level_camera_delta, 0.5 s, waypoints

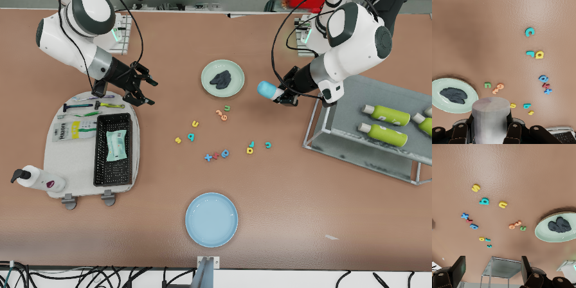R -210 790 456, 66 75 -7, 7 4 100, 74. L 216 778 445, -46 88 10, -21 0 -98, 38. Camera 1035, 1 95 33, 100 -1 0

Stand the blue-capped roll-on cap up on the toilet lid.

R595420473504495496501 L360488475503483525462
